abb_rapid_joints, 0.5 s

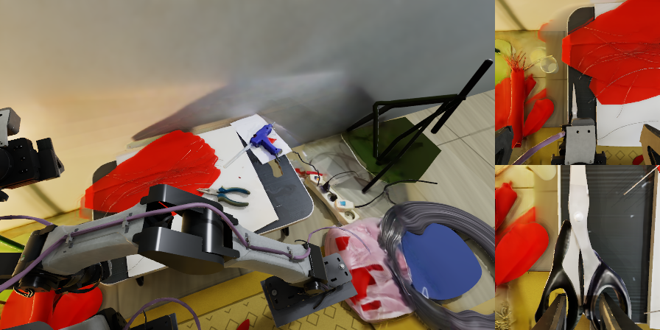R joints 74 137 114 -58 18 71, 184 255 44, 34 6 -94, 4 -100 -5, 23. L joints 14 74 90 -79 7 11, 275 258 301, 48 -1 -88, 2 -100 2, 90. Camera -110 -15 693, 57 -20 -80, -33 -94 1
T_ROB_R: MoveAbsJ [74.3,136.9,113.7,-58.0,18.3,71.3], vmax, fine, tool0;
T_ROB_R: g_MoveTo 22.5;
T_ROB_L: MoveAbsJ [13.5,74.2,90.4,-78.6,6.8,10.6], vmax, fine, tool0;
T_ROB_L: g_MoveTo 89.6;

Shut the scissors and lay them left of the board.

T_ROB_R: MoveAbsJ [74.1,139.5,112.3,-56.6,20.2,71.2], vmax, fine, tool0;
T_ROB_R: g_MoveTo 0.0;
